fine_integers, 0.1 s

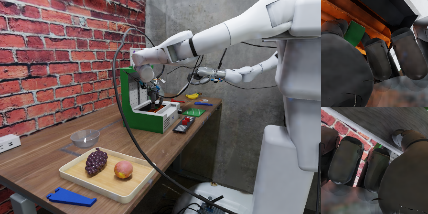R 452 -216 215, 73 23 -64, -64 -6 -76, 3, tips -13 -150 240, -13 -161 242, -3 -137 150, 18 -140 143, 34 -152 127. L 587 15 85, 34 3 -94, 7 -100 0, 23, tips -44 150 236, -44 181 236, -19 146 142, 0 150 131, 19 159 122. Camera 42 970 418, 45 -85 -28, -88 -47 0
45176,-21614,21542,-17795,15096,-5855,332,-1256,-14979,24006,-1321,-16107,24166,-341,-13729,15011,1828,-13983,14272,3398,-15171,12680,58739,1460,8549,-30778,-1121,-5338,2301,-4357,14981,23603,-4364,18062,23615,-1906,14574,14190,-15,15042,13150,1893,15905,12230

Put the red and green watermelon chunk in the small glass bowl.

45167,-21588,21557,-17791,15102,-5847,0,-1256,-14973,24010,-1304,-16050,24132,-341,-13728,15012,1826,-13987,14268,3396,-15174,12678,59089,1489,10606,-30778,-1125,-5429,2220,-4358,14980,23604,-4365,18063,23616,-1906,14574,14190,-13,15039,13153,1893,15905,12230
